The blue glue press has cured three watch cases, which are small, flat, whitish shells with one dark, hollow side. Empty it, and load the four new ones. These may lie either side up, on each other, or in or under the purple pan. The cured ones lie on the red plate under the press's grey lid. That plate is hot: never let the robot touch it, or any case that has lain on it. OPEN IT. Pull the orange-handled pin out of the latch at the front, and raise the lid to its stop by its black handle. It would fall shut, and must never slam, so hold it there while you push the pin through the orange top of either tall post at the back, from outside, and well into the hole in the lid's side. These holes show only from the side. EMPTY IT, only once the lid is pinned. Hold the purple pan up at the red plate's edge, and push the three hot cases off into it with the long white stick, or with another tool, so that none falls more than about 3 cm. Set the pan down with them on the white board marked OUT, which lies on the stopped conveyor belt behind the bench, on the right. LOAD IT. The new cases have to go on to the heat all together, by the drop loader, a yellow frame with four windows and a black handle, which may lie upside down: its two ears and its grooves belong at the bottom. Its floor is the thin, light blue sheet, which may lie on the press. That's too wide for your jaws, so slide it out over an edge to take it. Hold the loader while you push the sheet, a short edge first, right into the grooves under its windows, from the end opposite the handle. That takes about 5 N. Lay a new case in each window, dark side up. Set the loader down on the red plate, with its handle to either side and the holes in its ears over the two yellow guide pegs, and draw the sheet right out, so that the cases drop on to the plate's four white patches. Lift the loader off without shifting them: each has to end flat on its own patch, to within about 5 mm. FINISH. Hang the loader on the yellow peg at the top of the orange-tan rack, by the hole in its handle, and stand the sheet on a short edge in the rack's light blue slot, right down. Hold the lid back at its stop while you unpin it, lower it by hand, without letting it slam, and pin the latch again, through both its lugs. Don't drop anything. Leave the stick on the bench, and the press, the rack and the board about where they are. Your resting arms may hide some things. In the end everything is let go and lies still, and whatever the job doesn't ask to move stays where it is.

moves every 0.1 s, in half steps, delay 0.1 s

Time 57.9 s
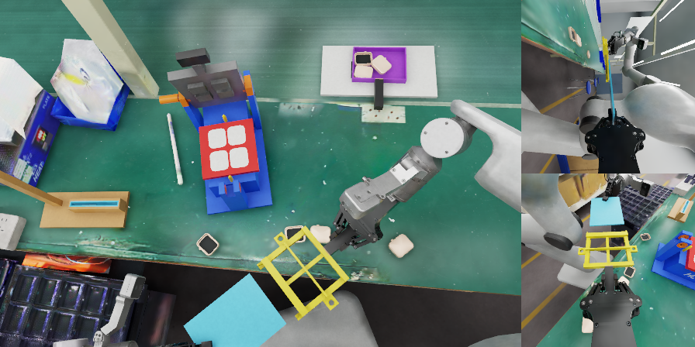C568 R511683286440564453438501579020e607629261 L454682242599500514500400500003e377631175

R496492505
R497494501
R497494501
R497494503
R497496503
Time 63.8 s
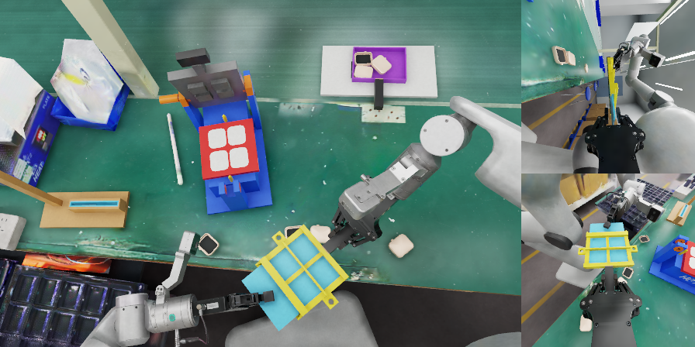C568 R510681287439564453438499579020e607628262 L481683263599499515499400500021e386651187

hold
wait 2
L480502491
L460502481
R513508507500512500490 L432504476505500504500
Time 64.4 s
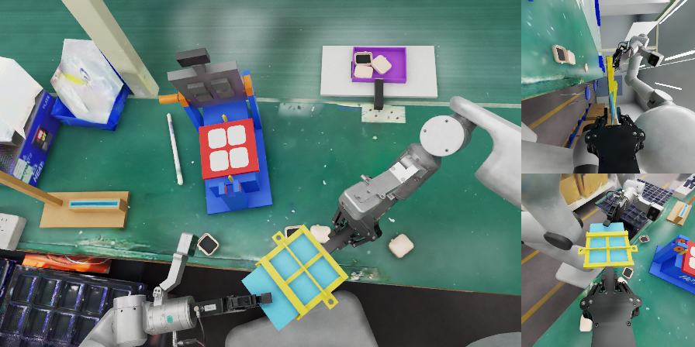C568 R510681287439564453438499579020e608625261 L477683261599499515499400500022e384649186

R526516511501524498490e530432481 L416506474509500505500
R541526515499540496490e538392471 L431514503528502512533
R549532517498550495490 L458522529545504518533
R553538517496552492490 L471514545553508517523
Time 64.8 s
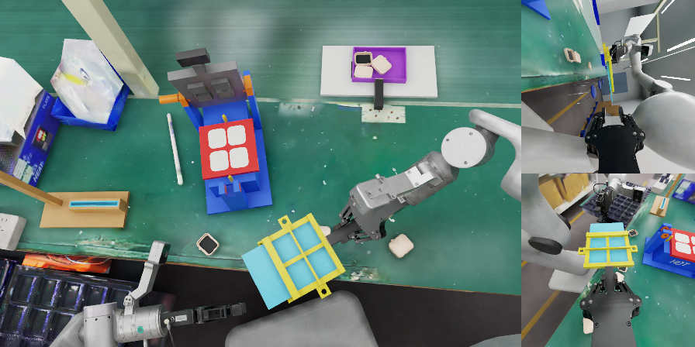C568 R514684292427563472463497593020e612612258 L465686259599504513507402480050e381644186

R552540516496550492490 L474514544553512517506
R543536522498550495490 L476514543552516516500
R535534527497552497490 L477514541550518516500
R525532532497552497490 L477512541550522516500
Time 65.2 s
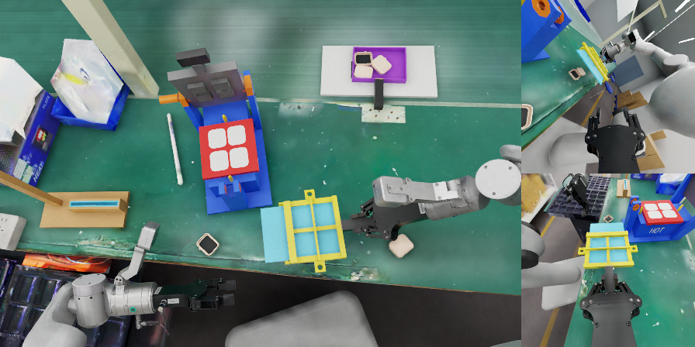C568 R522691298423564501501499600020e614595255 L460689267599513504513418444055e381646195

R515532535499550497490 L478512539549524517500
R504530536499550497490 L478510539547526517500
R497528537498552499490 L478512537547528517500e483460579
R485526535500550500490 L477514534545530518500
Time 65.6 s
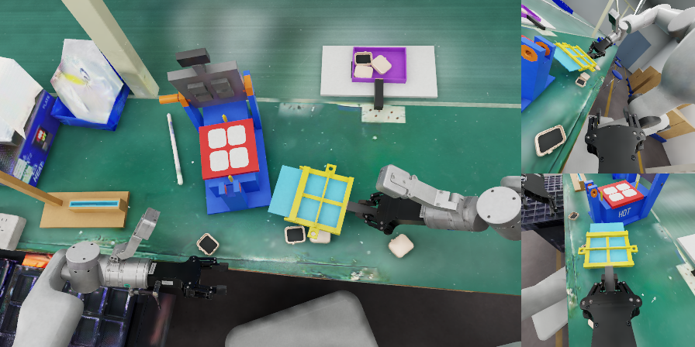C568 R524697308431565531539499592020e613596255 L456692273596525492508444417055e381644207

R480526533500550500490 L477512534544532520500
R471528528499550504490 L477512534542534519500
R468530525499550504490 L477512534541536521500
R470532513497538503490 L475512534539536522500
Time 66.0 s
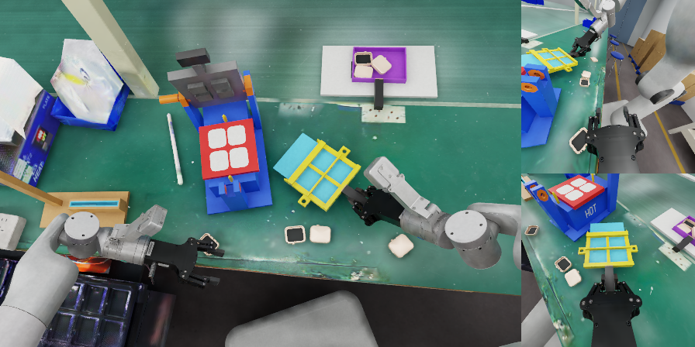C568 R522704316449566555571497570020e614608255 L451696278588542479491472404055e380632223

R473532505499526504490 L478510532536538524500
R484528503499514502490 L478512531534540525500
R490526499 L480510533534540525500
R497516501 L480510533533540527500
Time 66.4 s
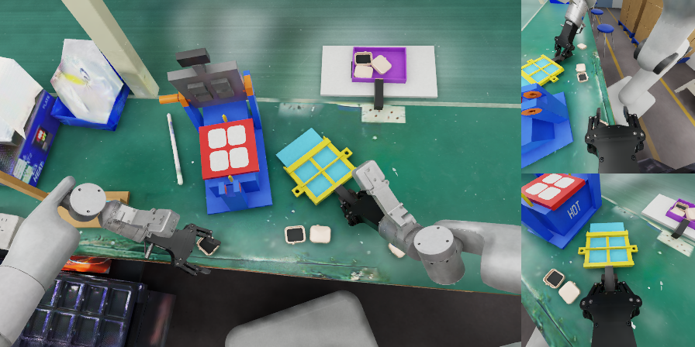C568 R519709317454566560579499561020e613620255 L447699284572562469467493406055e383623236

R500512500 L480510531531540526500
R497504501502498501515 L482508532527540526500e529450551
R498504499500498500515 L482508532525540530500e532444554
R498502499500498500513 L482506527520532526500
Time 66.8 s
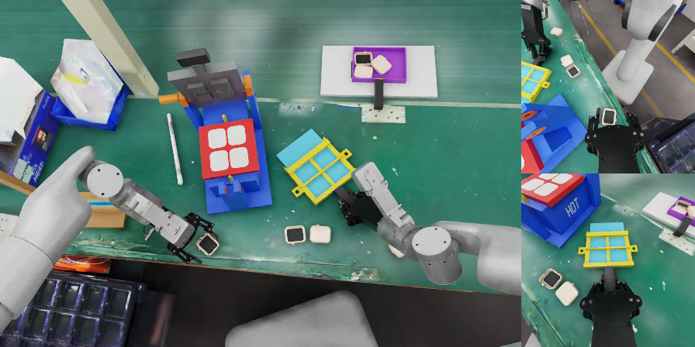C568 R519711317454565560579499561030e612622255 L442702289547582466441501419055e387617244

L494502517513524517500
L497502508506512508500
L502496505e507482511
Le504484506
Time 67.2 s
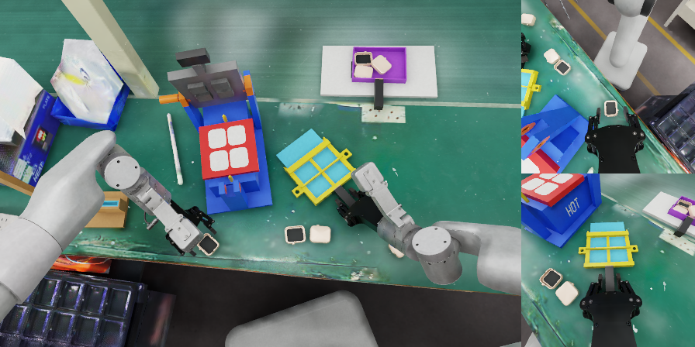C568 R519711317454565560579500561033e612622255 L441703291538586466433500426055e390612248

L497498503
hold
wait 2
R505466493 L502506501500500500494
R508434488 L502514501500500500494
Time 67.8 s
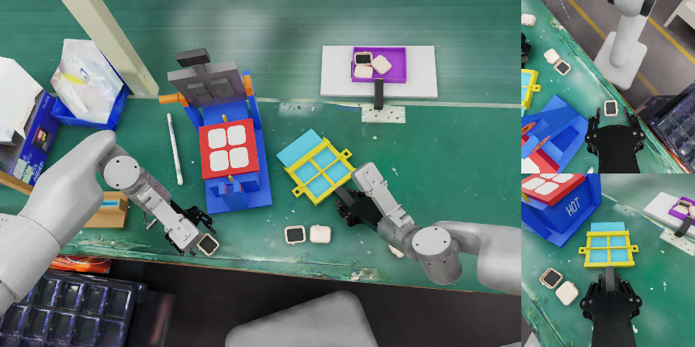C568 R519709316454566559579500562033e613620255 L441703292538586467433500426053e391611249

R508448494 L501524498500500500495
R507482498 L501532496e517490517
R504498499 L501534496499502502500e522488521
L496532499
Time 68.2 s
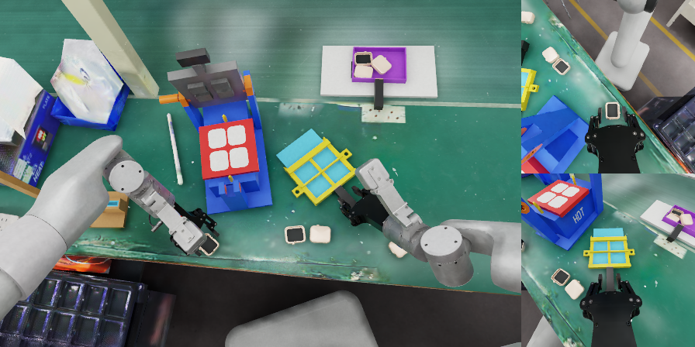C568 R520703315454565560579499562033e614614255 L442708291538586467433501426049e393611251

L501524498
L501520496
L499512497e509494510
L499506497e508490507
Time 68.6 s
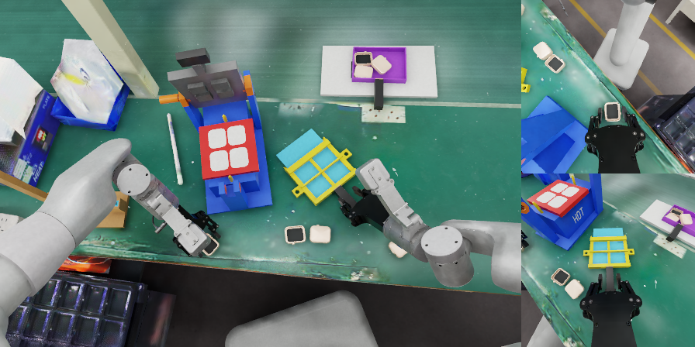C568 R520703315454565560579499562033e614613255 L442712291537586466433500426049e395612253

L496500501500502500475
L500500500500502500475
L500502500500500500483
L500502500500500500487
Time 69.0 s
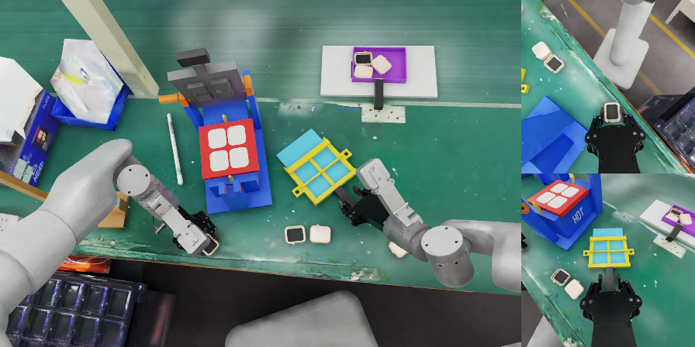C568 R520703315454565560579499562033e614613255 L442712291537587466432500426037e395611253

L501502498500500500487
L499502497500500500487
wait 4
R519500481504502501529 L501480498
R539500463507502505529 L501462498
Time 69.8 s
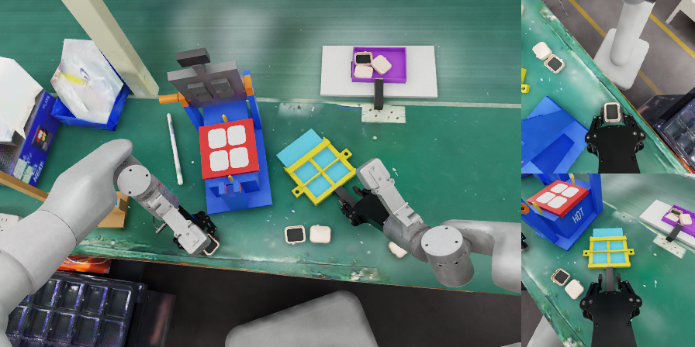C568 R521701315453563562579499561042e614610255 L442711290537587466432500427037e395609253

R567508431507500505520 L543454505500478500490
R586508414508500507505 L586458509502458501490
R596512403509500505500 L605454508503454499490
R600514404509502505500 L605450508501452498490
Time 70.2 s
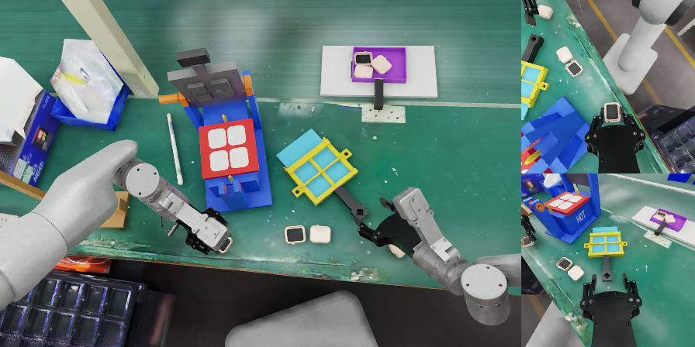C568 R535700301449553568580499560061e614600256 L456703292543587476453500412037e393604251

R578516424503502503500 L605450516501450498490
R558514444502500501500 L603450522503452499490
R527506471 L601456534503452499490
R511508487 L602464543503452499490
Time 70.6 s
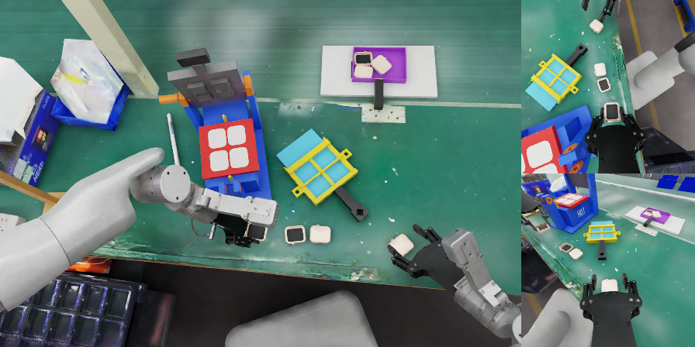C568 R546702290449550570580499560061e613598257 L476695297549587495489500401037e394603252

R499502496 L593482561501452498490e533544527
L587496571501454498490e544562533
L570518584501450496490
L558530589501450496490
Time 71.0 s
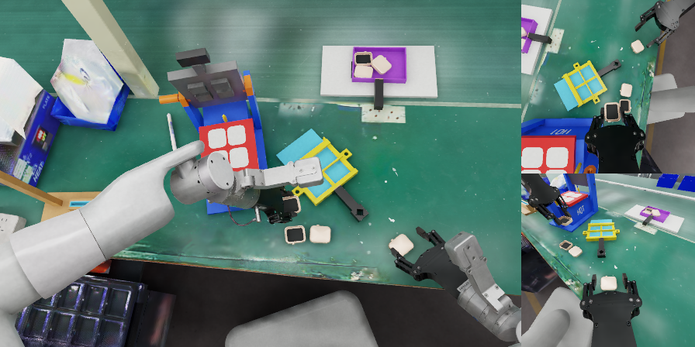C568 R546702290449550570580499560061e613598257 L493694313547587514525502403037e402612257

L539546593499450497490
L533552592499450497490
L519544571499460497490
L515532548499472497490e542552500
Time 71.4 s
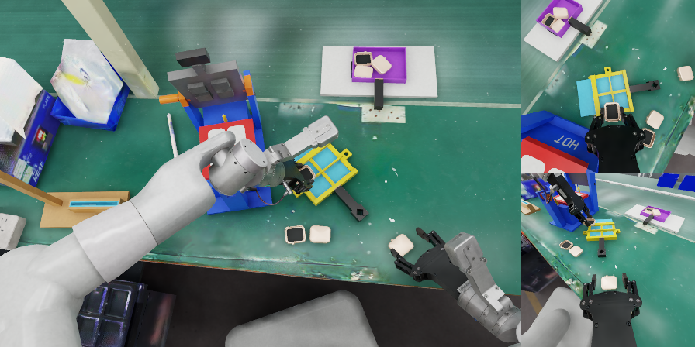C568 R546702290449550570580499560061e613598257 L498704330540587529556502417037e413624261

L506514525499486497490e522532497
L506504506
L501498503
L501496503
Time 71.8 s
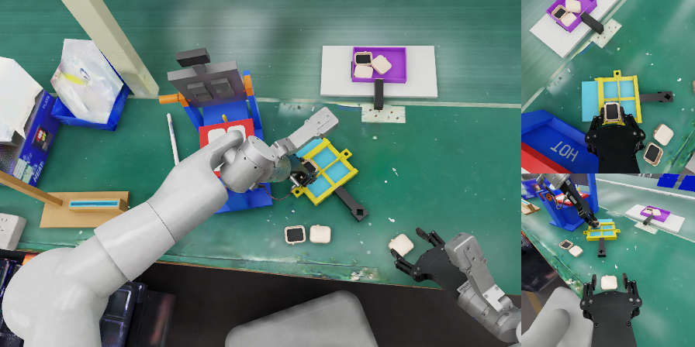C568 R546702290449550570580499560061e613598257 L499706333538587531561502421037e417629261

L503496503
L503496503
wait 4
L500506500
L499512497501500496490
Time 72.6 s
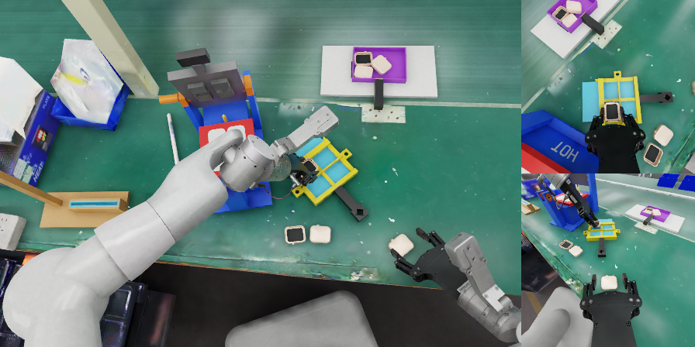C568 R546702290449550570580499560061e613598257 L499706334539587531561501421037e417629261

L499516497
L495518496
L496510499
L499506497
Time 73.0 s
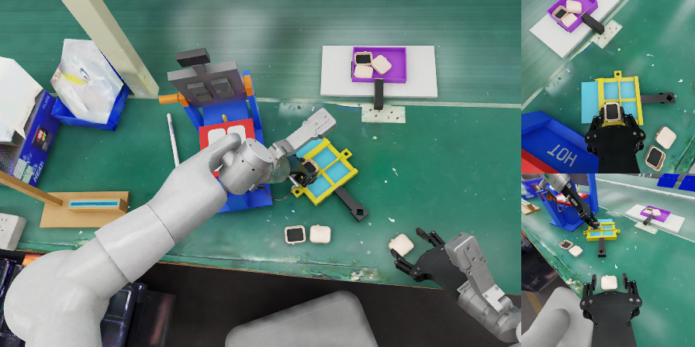C568 R546702290449550570580499560061e613598257 L499708334540586532561501421037e416630261

hold
hold
hold
L499500497
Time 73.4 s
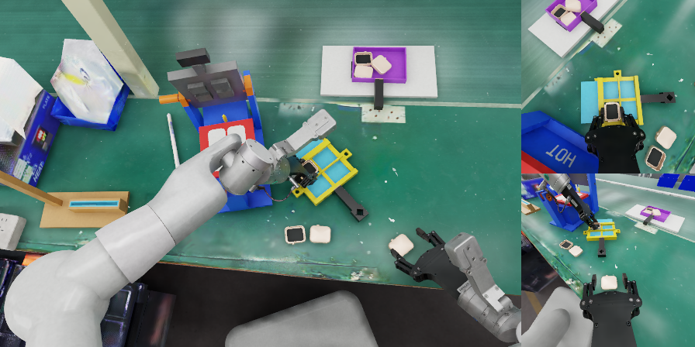C568 R546702290449550570580499560061e613598257 L499708333540586532561501421037e416630261

hold
L499500497499500502514
L498500499499500502507
hold
hold
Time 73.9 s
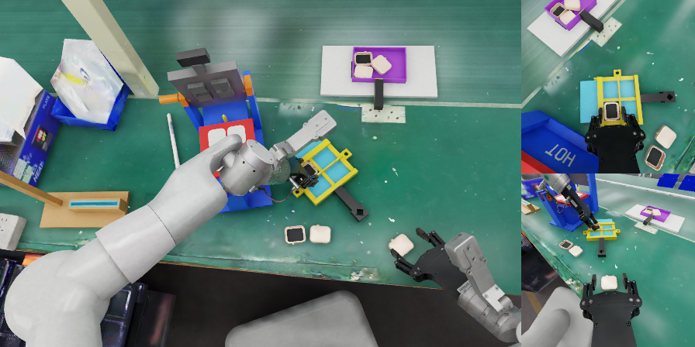C568 R546702290449550570580499560061e613598257 L499708333540586532561501421044e416630261

hold
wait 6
R499508502500502500494 L500476500
R499514504500502500494 L500450500
R496522505499500502495 L501458504
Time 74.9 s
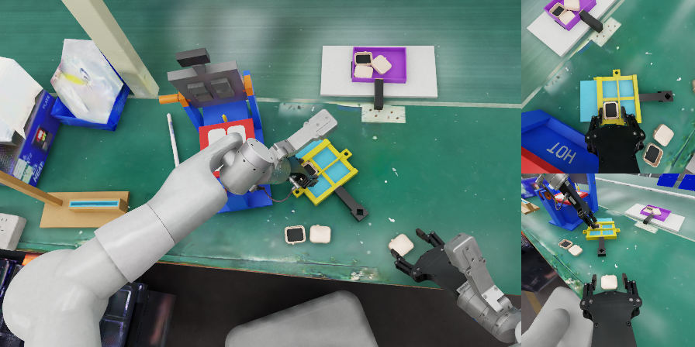C568 R546704289449551570581499559057e614600256 L499704332539587531561501421044e416629261

R495526509 L499484504
R494528511
R492528510
R493520508
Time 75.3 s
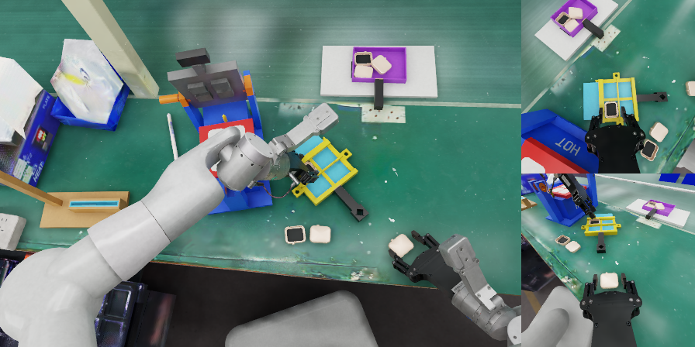C568 R546710290449551569580500560056e614605255 L499702333540586531561501421044e415627261

R495514509
R497506508
R498500506
R496496505502502501475
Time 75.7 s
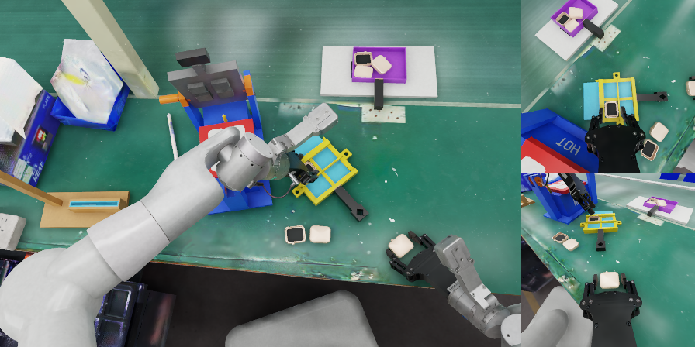C568 R546712291449551569580500560056e615608254 L499702333540586532561501421044e415627261

R496496505502502501475
R497496503500500500482
R497498503500500500487
R498498506502500501487
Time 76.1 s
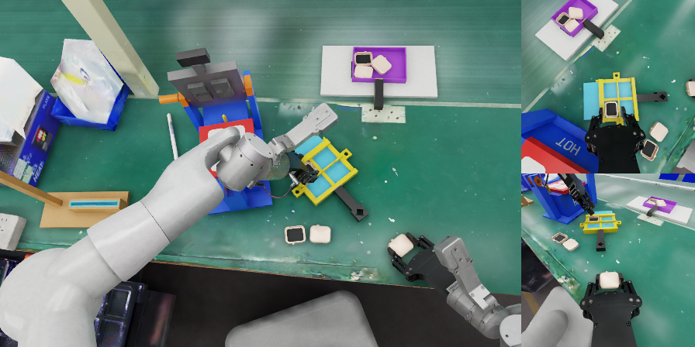C568 R545712291449551570581500559044e615608254 L499702333540586532561501421044e415628261

R499498504500500500487
hold
hold
hold
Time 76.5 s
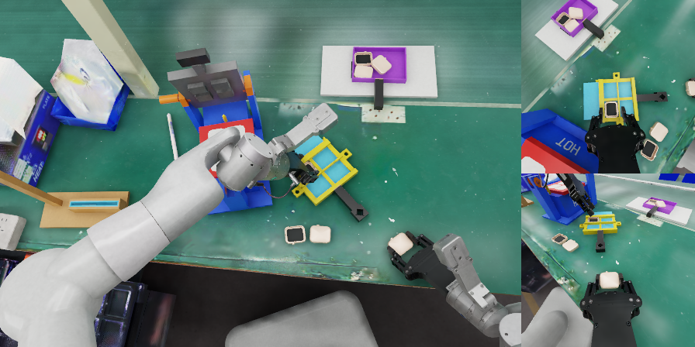C568 R545711291449551570581500559044e615607254 L499702333540586532561501421044e415628261

hold
R498480499 L498492489496496488512
R498460499501500503490 L496484475491492478512
R462436495508488513490 L486476461485486465508
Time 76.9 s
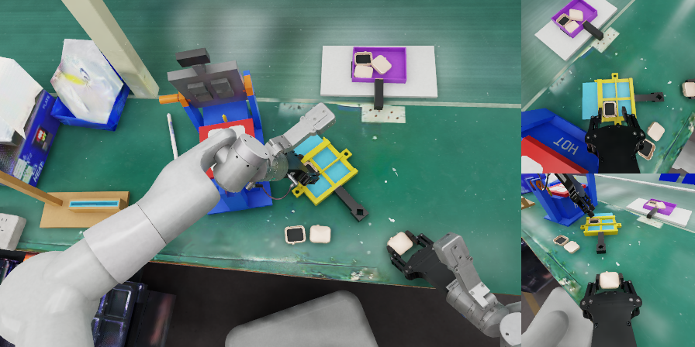C568 R544707292449549570581500559044e615605254 L498700331545584530563494422054e410630257

R424426486512476526490 L486468450482482455500
R403422487516472533490 L479468446481480453500
R397422491520472535490 L480468444479482452500
R393422490519470536490 L478470443479482452500
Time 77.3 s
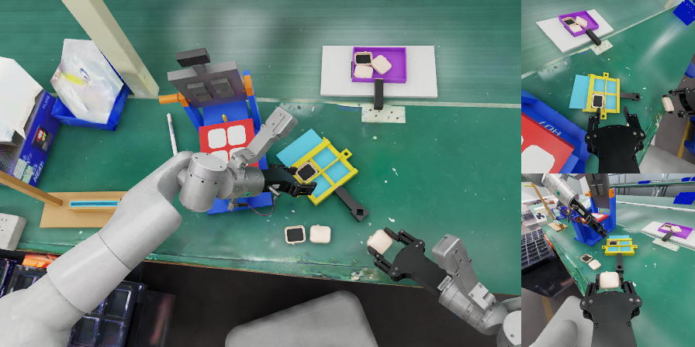C568 R527692289427529562567508574044e614605255 L496693320568569527565462434055e398636245

R393422490519470536490 L477472445481482453500
R397422491521472537490 L475474444479482452500e460542409
R395420490520472539490 L473474446478482454500e465540407
R395420492519470536490 L471474445479480452500
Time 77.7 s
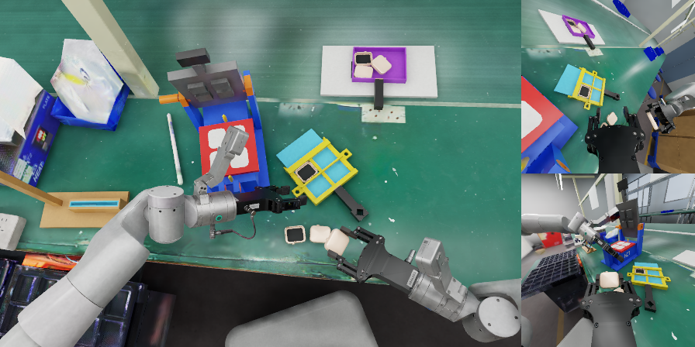C568 R505676285411501546545512588044e614616253 L491686309584546528554433450055e388643228

R396420495519472536490 L469476444479480452500
R396420495521472537490 L467480444478482454500
R394418494520472539490 L466480446478482454500
R394416494520472539490e440618506 L464480447479482452500
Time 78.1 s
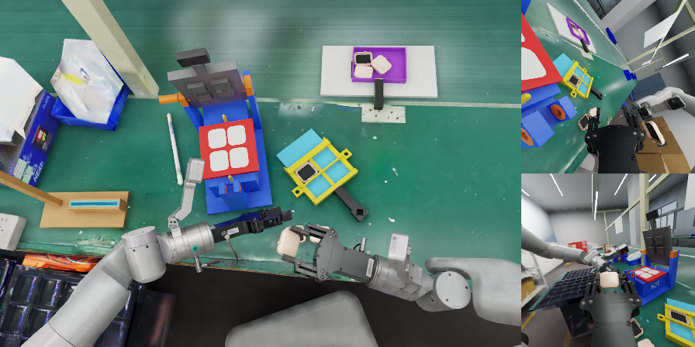C568 R484661283407473524522508597044e608633253 L484680299591520535532411467055e383646211

R392416493520472539490e423618515 L463482449479482452500
R418434496515480531490 L461484448478482454500
R439450499511484523490 L461484448478482454500
R469478497505492510490 L458484451478482454500e501500430
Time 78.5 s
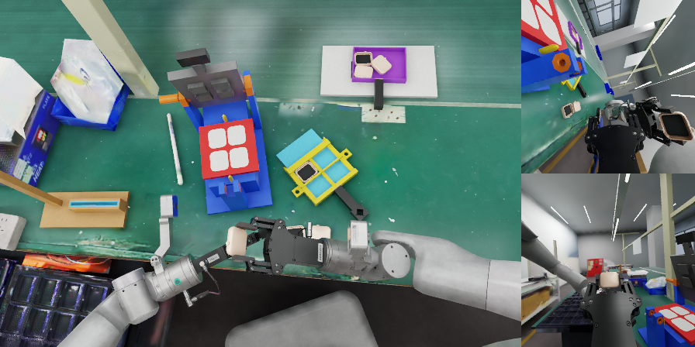C568 R467648281412452504505500600044e597650255 L476675289588494546502401483055e381646197

R489492500 L458484451478482454500e505500434
L455484452479480452500
L455484454478480454500
Re498508489 L447478453478482454500
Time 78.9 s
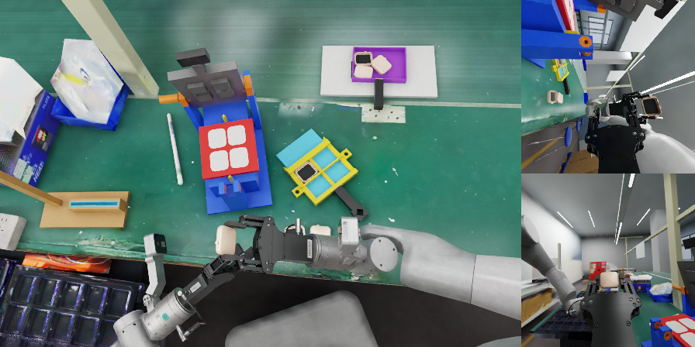C568 R466647281413451503504499600044e594652256 L467671280575473560469405496055e381643186

Re498508489 L439472451478484454500
L443448482487490472500
L450424514494496492500
L476428536
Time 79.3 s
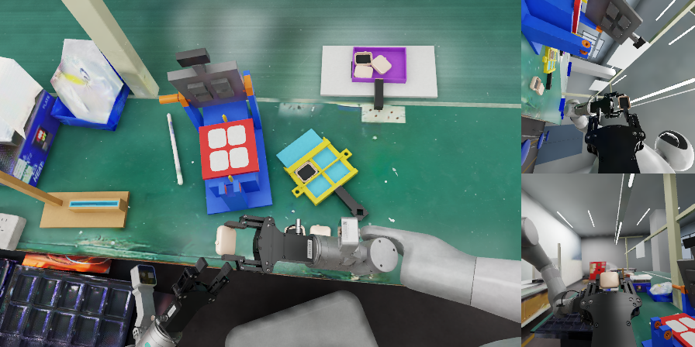C568 R466647281413451504504500600044e594653255 L455660276563465569450413502055e379638179

L504452542e502504501
L510474525e509516499
L504488508
hold
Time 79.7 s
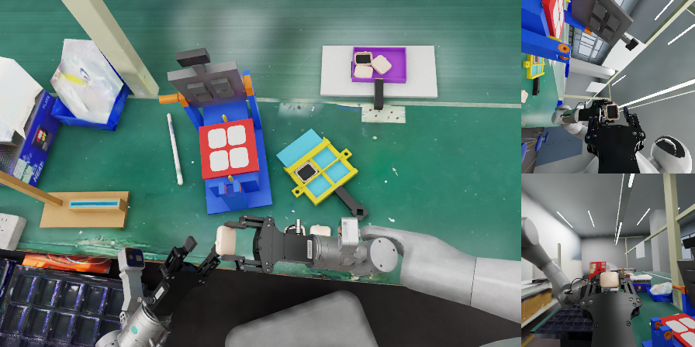C568 R466647281413451504504500600044e594653255 L455654281564465569451413501055e378636179

hold
hold
L506496502501500498494
L512492502500500500494
L520486503500500500495
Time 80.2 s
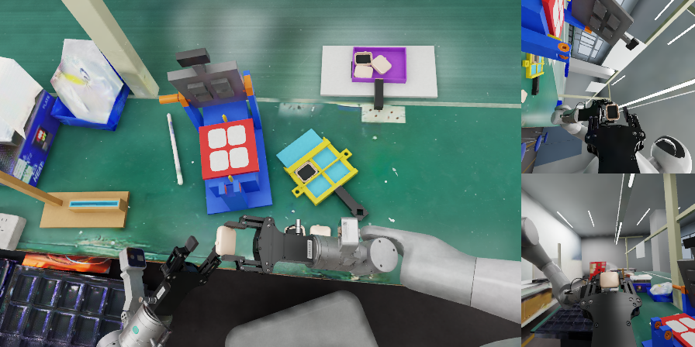C568 R466647281413451504504500600044e594653255 L457654282564465569451413502051e378636179

L524482504
L527480503
L528478504500500500500
L522482504
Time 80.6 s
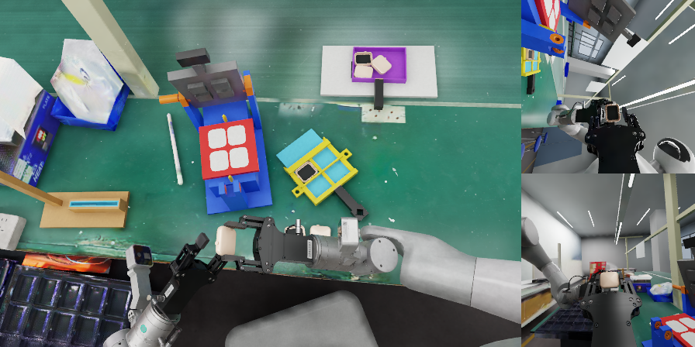C568 R466647281413451504504500600044e594653255 L462650282564466569451413502049e379638179

L516486502e510512489
L508494501500500500475e508510488
L502498501500500500475
L500500500500500500483
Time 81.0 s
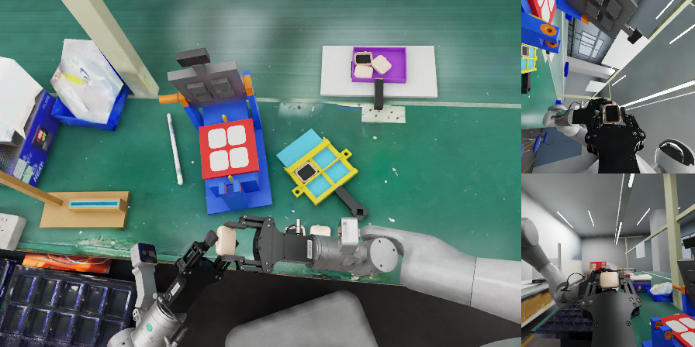C568 R466647281413451503504500600044e594653255 L464649283564466569451413502037e380639179

L500498500500500500488
L500498500500500500488
L500498500500500500488
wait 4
R500500500500500500514
R500500500500500500513
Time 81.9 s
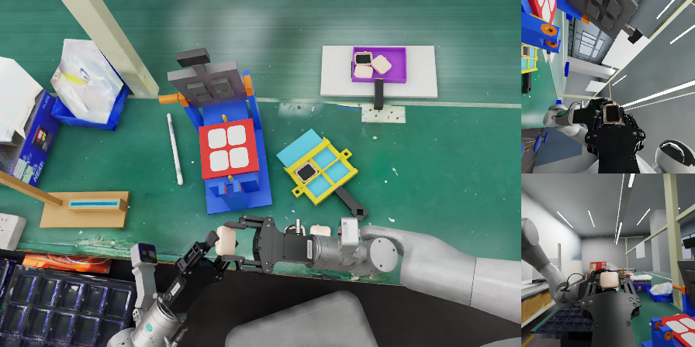C568 R466647281413451503504500600046e594653255 L464649283564466569451413502037e380639178

R500500500500500500511
hold
hold
hold
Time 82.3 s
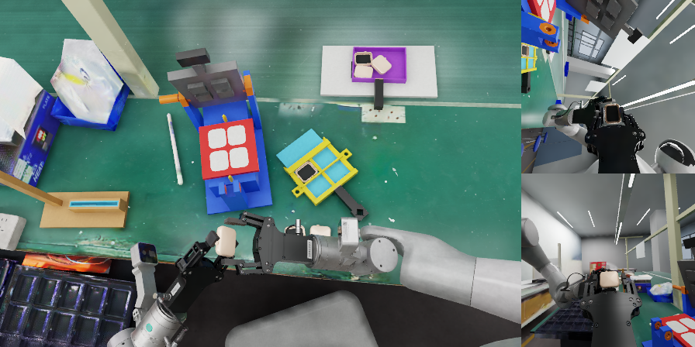C568 R466647281413451503504500600056e596651255 L464648283564466569451413502037e379639179

hold
R530482500 L480512501
R560466498 L465524502
R545476499 L476550506510506520490
R515494499 L495568509518510538490
L518560532522510544490
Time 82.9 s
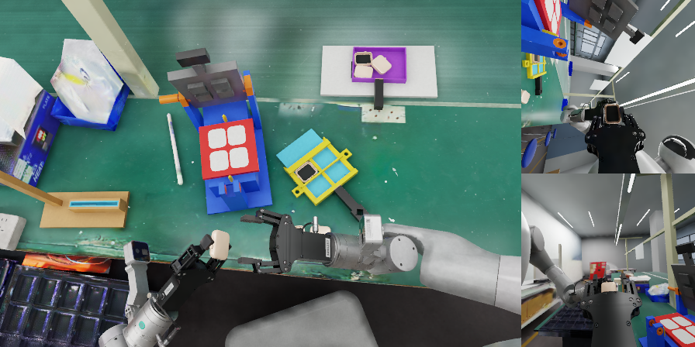C568 R473643281413451503504500600056e600646255 L460658283571471564464407498037e380641181

L543546547522512544490e524554540
Re500508487 L557532554525512543490e527556550
Re498508487 L556528558526512541490
L556526558525512543490
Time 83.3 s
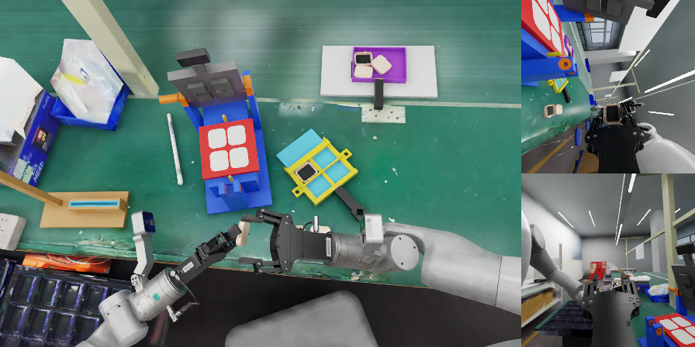C568 R474642281413451503504500600056e601646254 L471667292584486553495402483037e384649190

L558528559522512544490
L558526557523512542490
L560526558525514543490
L560528558524514545490
